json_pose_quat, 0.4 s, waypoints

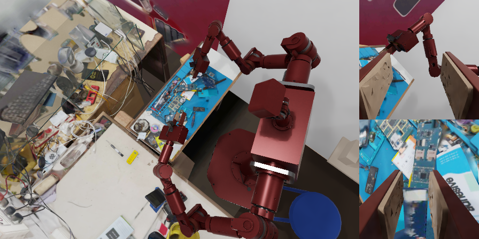R 455 -292 106, 13 55 -83, 48 -76 -43, 17. L 426 21 282, 1 -100 0, -70 0 71, 37. Camera 298 379 1438, 10 -28 -96, -94 -35 0
{"right": {"position": [0.455, -0.292, 0.106], "rotation": [0.263, -0.930, -0.221, -0.135], "gripper": 0.017}, "left": {"position": [0.426, 0.021, 0.282], "rotation": [0.653, 0.655, -0.267, 0.270], "gripper": 0.037}}

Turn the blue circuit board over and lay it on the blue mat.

{"right": {"position": [0.421, -0.436, 0.078], "rotation": [0.089, -0.989, -0.105, -0.047], "gripper": 0.000}, "left": {"position": [0.428, 0.021, 0.282], "rotation": [0.653, 0.653, -0.271, 0.272]}}
